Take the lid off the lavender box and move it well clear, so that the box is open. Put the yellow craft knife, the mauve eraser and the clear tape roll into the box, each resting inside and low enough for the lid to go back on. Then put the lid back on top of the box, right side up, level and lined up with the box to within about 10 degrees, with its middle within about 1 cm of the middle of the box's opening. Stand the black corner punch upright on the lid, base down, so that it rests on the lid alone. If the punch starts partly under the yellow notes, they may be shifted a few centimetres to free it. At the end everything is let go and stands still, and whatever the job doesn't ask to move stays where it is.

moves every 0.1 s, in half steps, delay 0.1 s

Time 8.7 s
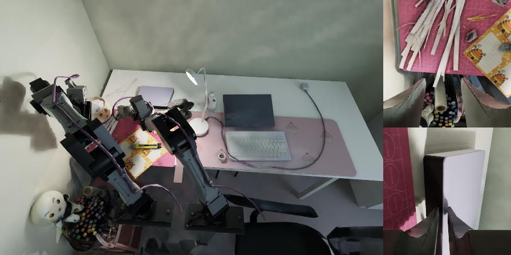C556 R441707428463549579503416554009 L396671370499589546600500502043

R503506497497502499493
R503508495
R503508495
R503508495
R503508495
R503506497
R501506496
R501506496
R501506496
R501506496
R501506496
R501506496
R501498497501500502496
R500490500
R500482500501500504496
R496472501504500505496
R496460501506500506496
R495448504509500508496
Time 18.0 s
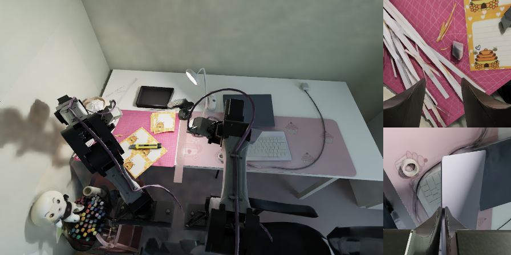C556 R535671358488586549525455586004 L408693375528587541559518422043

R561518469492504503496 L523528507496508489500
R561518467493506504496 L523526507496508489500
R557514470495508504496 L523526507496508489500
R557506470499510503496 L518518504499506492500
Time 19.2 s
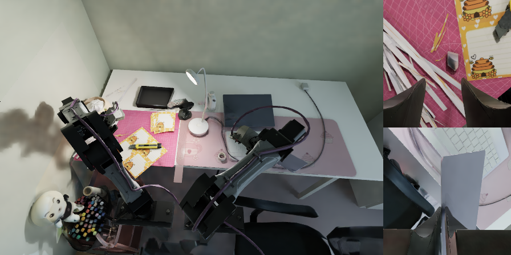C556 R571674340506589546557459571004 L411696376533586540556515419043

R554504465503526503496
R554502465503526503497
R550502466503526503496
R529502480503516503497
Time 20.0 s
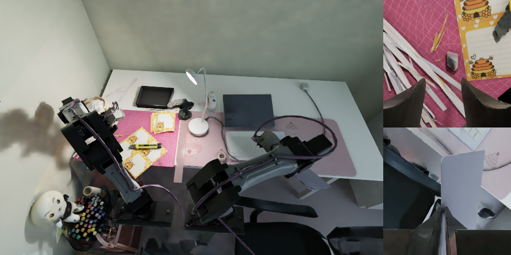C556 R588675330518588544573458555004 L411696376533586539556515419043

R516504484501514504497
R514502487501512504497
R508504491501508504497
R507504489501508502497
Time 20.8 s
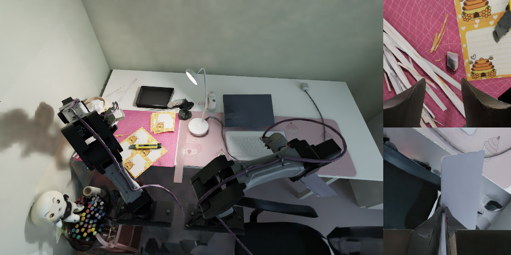C556 R593675327521588542577458548004 L411696376533586539556515419043

R499504496
R498504494
R496504495
R496504495
R496504495
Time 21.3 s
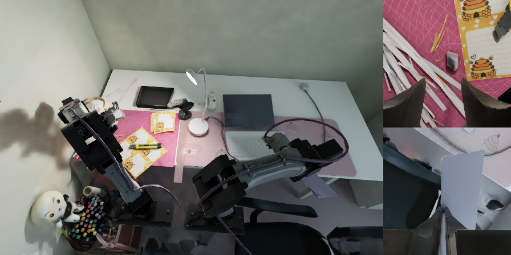C556 R593675327521588542578458547004 L411696376533586539556515419043

R496504495
R497504497
R497504499
R497504499
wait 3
L501512502497500497500
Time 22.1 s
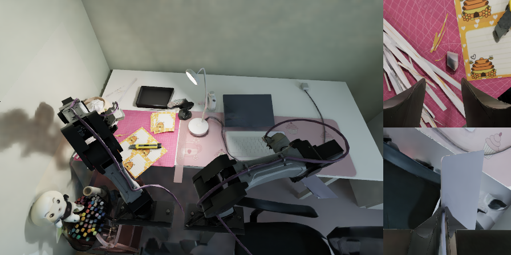C556 R593675327521588542579459546004 L411696376533586539556515419043

L501524504494500494500
L502540506490500491491
L503546508489500491491
L499540509491498492495
L497530510494498494500
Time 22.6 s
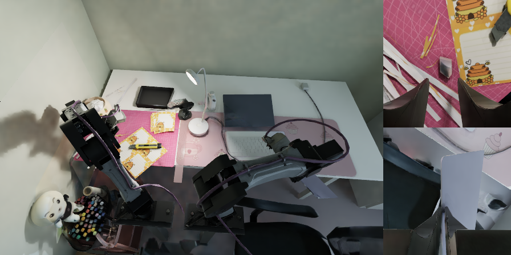C556 R593675327521588542579459546004 L413703375538586534556507418034

L496522508494498496500
L495518510497498497500
L494514513497498497500
L493512511
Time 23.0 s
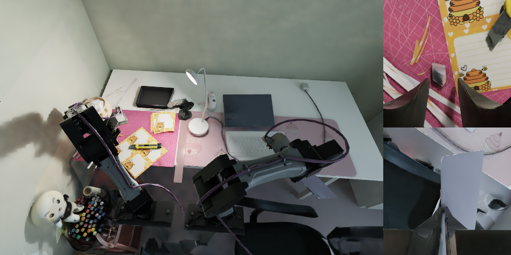C556 R593675327521588542579459546004 L414707374541586530557502418034

L492512513499498498500
L492510513499498498500
L492508513
L490504514
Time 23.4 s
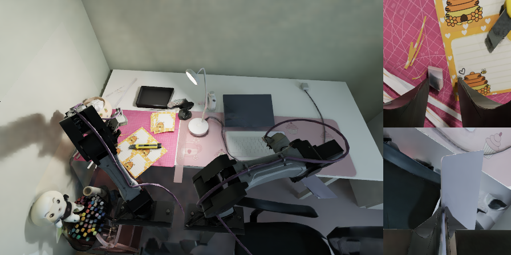C556 R593675327521588542579459546004 L414710374543586528557498418034

L489498517
L491498516
L491498516
L491498516
L492498513
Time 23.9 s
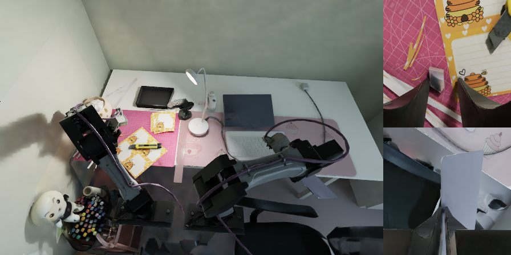C556 R593675327521588542579459546004 L414710374543586528557498418034

L494498508503500501465
L497500505500500500465
L499500503500500500485
L499498503500500500484
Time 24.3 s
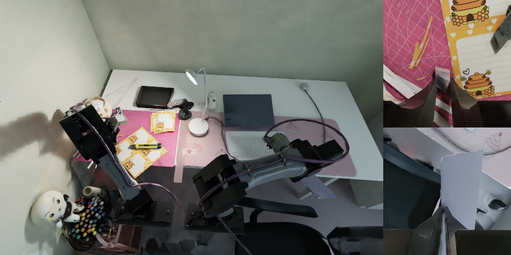C556 R593675327521588542579459546004 L413710375542586528557499418016

L500498500502500499484
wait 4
L499482503505500503490
L497466505509500508490
L491428511518500515490
L487392517527500523490
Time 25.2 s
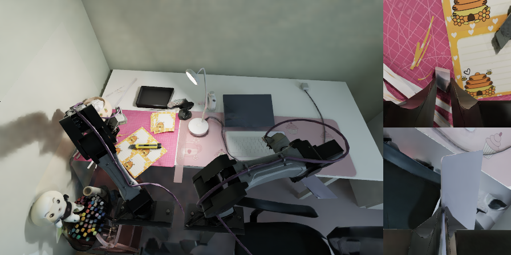C556 R593675327521588542579459546004 L413709376542586529557500418016

L498386530529500524490
L512398542528498520490
L534438556518498509490
L547464562511496501490
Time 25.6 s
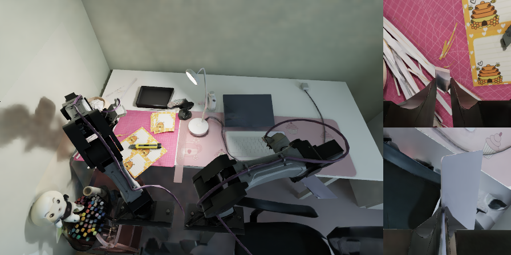C556 R593675327521588542579459546004 L413694382532585541556518419016

L545476559508494497490
L547480562507492496490
L547486564504490494490
L548492566502490493490
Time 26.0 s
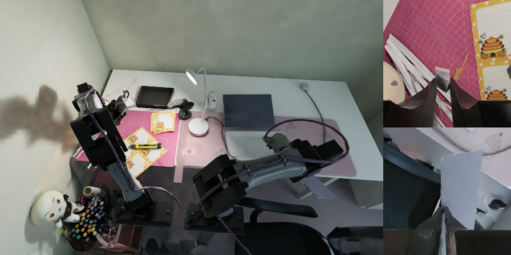C556 R593675327521588542579459546004 L421691392532583546556523420016

L549500564499490492490
L547504564499490492490
L545504563500490494490
L545502565501490496490
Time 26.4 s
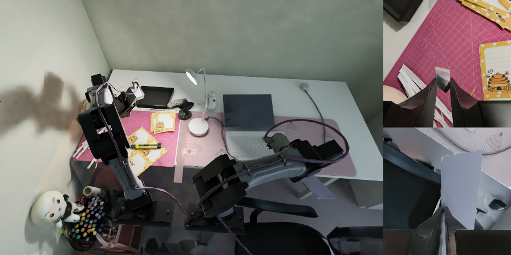C556 R593675327521588542579459546003 L430691403534581548557522421016

L545502565499488496490
L541502564499488496490
L541504564499488496490
L540504567501488496490
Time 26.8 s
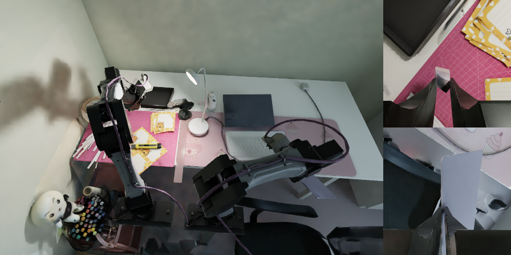C556 R593675327521588542579459546003 L439691415536579550560521423016

L541504564501490497490
L541504566499490498490
L542502568499490498490
L540504567501490497490
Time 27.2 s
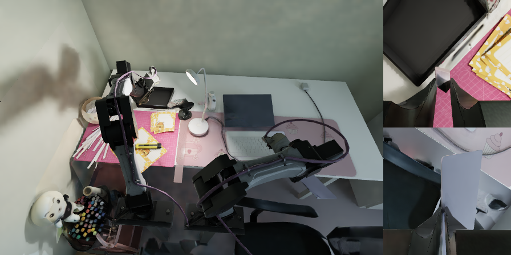C556 R593675327521588542579459546003 L448691426538577552562521424016

L541504564501488497490
L540504569501488497490
L540504569501490497490
L542506568501490497490
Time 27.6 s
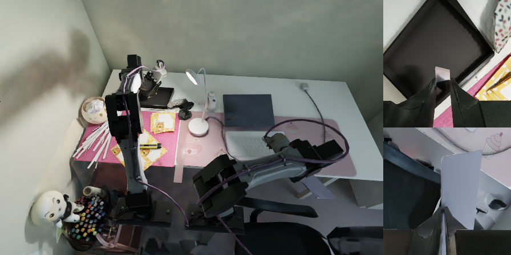C556 R593675327521588542579459546003 L456691437539575554564520426016

L543508566499490498490
L538510557497490499490
L531526547496490499490
L522540541494490500490
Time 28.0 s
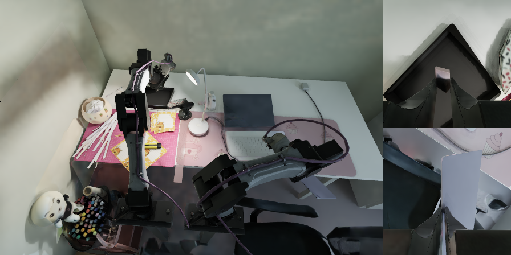C556 R593675327521588542579459546003 L465691448540573556565520427016

L508556525488490502490
L499564511486492503490
L494556502489494504490
L492544501491496503490
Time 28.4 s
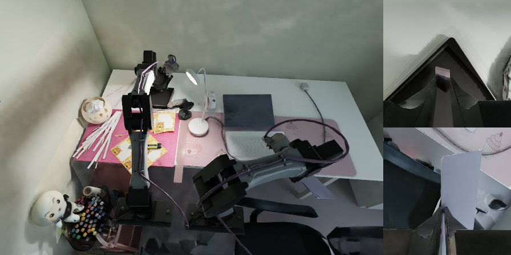C556 R593675327521588542579459546003 L468699452540575553567515428016

L492534503493496504490
L492530503495496504490
L494528500495496504490
L494526500495496504490
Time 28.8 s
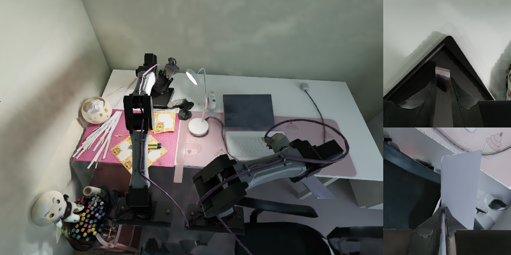C556 R593675327521588542579459546003 L468704452540577551567513427016

L494528500495496504490
L494528500495496504490
L493528498495496504490
L494520500495496504490
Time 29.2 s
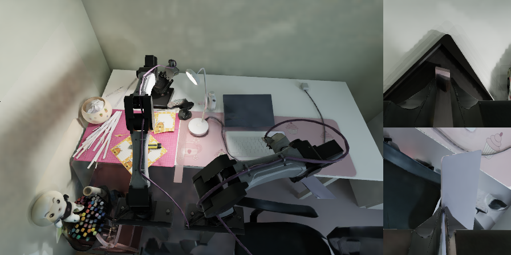C556 R593675327521588542579459546003 L468707452540577549568511427016

L494516500497496505490
L494514500497496505490
L494512500497498505490
L494512500
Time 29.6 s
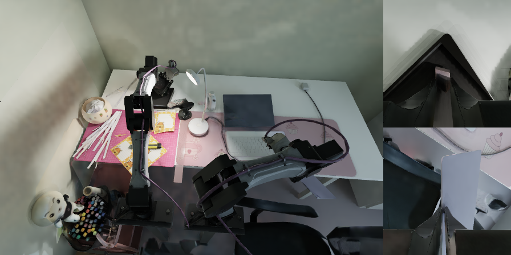C556 R593675327521588542579459546003 L467708452540578549568511427016

L494512500
L496512499497498503517
L497508499499498503517
L498504501499500503514
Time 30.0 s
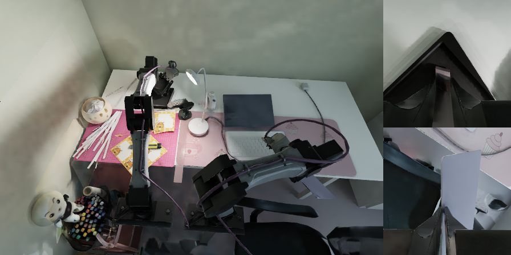C556 R593675327521588542579459546003 L467709452538579549568511428024

hold
hold
hold
hold
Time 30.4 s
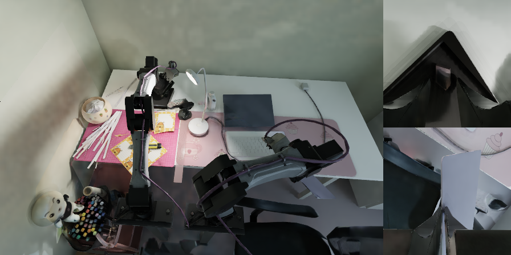C556 R593675327521588542579459546003 L467709452537579548568512428032

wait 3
L500484500504500499500
L501468502506500500500
L501432502513498500500
L499398504519498500500
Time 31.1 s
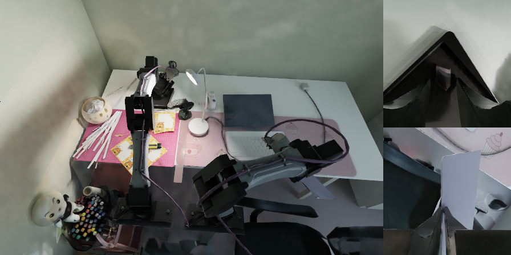C556 R593675327521588542579459546003 L467709452537579548568512428032

L497380492522488497500
L493368485524480496500
L491392461516466492500
L488424445509456489500
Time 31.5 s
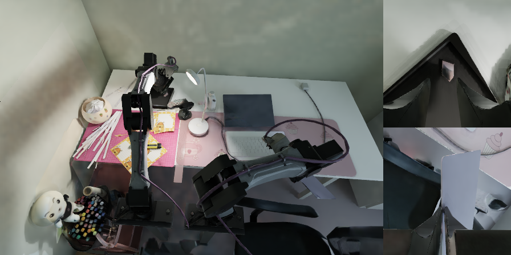C556 R593675327521588542579459546003 L466699451535574557572517433032

L485454431499448485500
L482466428497444484500
L480464429499442485505
L478456429501440485505
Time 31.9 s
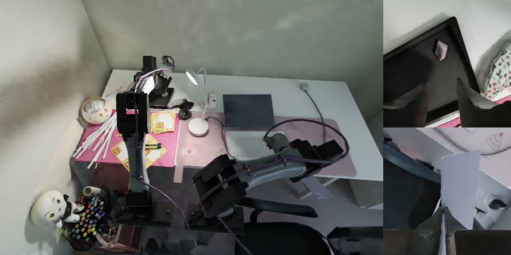C556 R593675327521588542579459546003 L465695442525573564586513451033

L479452431502440487500
L477452434504440486500
L475456432504438486500
L474462431504438486500
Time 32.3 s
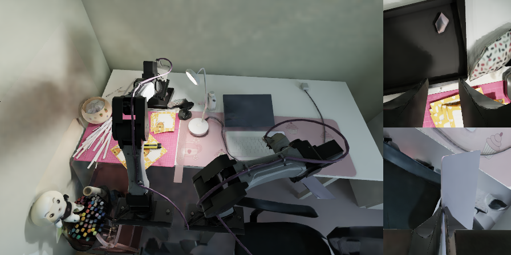C556 R593675327521588542579459546003 L463692432511573567597507476036

L475464432506438485500
L475464432506438487500
L473466433506438487506
L473468433506438487506
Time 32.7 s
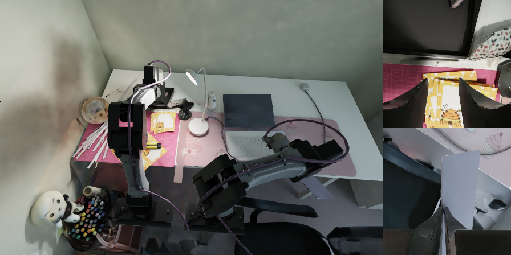C556 R593675327521588542579459546003 L460690421497574567600501504038

L472476429506438487500
L471482427504438488500
L471484427504438488500
L472486429506438487500
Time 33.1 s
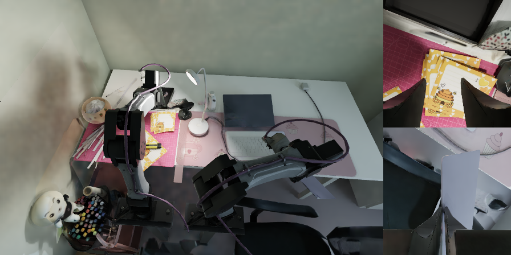C556 R593675327521588542579459546003 L458689412483575564595495532042

L472486431506438487500
L472490431507438489500
L471492434507436489500
L471494432507436489500
